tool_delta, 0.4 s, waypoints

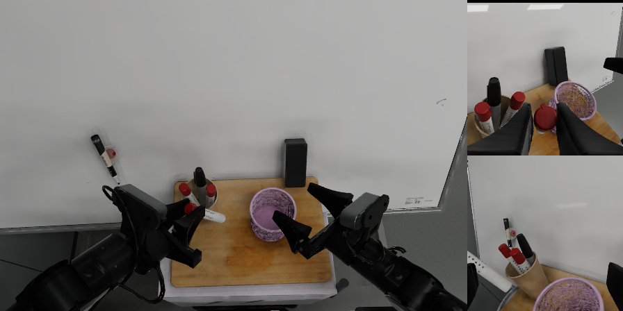R 101 612 196, -68 22 70, 71 42 56, 99. L -80 582 175, 56 46 69, 82 -21 -53, 18. Camera 813, -2 90 43, 100 2 0

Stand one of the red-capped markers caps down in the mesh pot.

R541488495512516536460 L497515498482522467487
